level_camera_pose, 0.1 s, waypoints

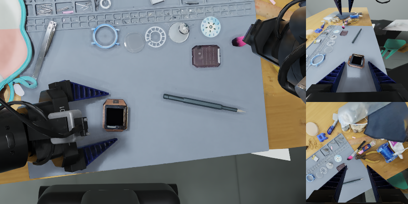R 260 624 83, 10 97 24, 89 2 -45, 65. L 0 691 -27, 86 49 16, 18 0 -98, 77. Camera 707, 11 99 0, 99 -11 0
R565656271510597524589502455065 L500673243586549516518500402077

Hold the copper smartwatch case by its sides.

R564656268507598516582503443058 L500674244586548517519500402072
